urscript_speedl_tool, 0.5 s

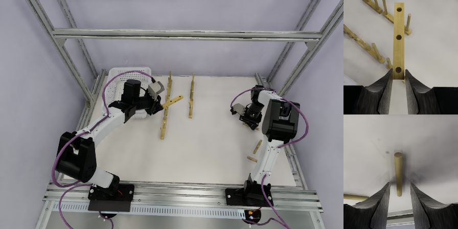R 441 915 540, 0 100 -2, 43 2 90, 29. L -62 732 548, 74 47 48, 55 -1 -83, 17. Camera 928, -1 83 56, 100 1 0

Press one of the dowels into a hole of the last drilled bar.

speedl(in_tool([-0.001, 0.001, 0.000, -0.02, 0.00, 0.01]), a=5) # right
rq_move(255) # right
speedl(in_tool([0.000, 0.000, 0.000, 0.00, 0.00, 0.00]), a=5) # left
rq_move(255) # left
